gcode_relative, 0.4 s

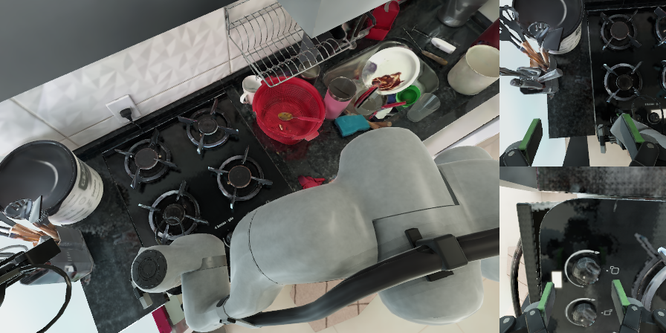R 242 183 42, 2 1 -100, 100 8 2, 65. L 346 336 430, 44 -1 -90, -2 -100 0, 85. Camera 139 24 904, 30 -18 -93, -52 -86 0

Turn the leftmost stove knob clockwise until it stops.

T1 G91 G1 X0.0 Y-1.0 Z-21.4 A-0.2 B0.7 C41.3 S65.0
T2 G91 G1 X0.0 Y0.0 Z0.0 A0.0 B0.0 C0.0 S85.0
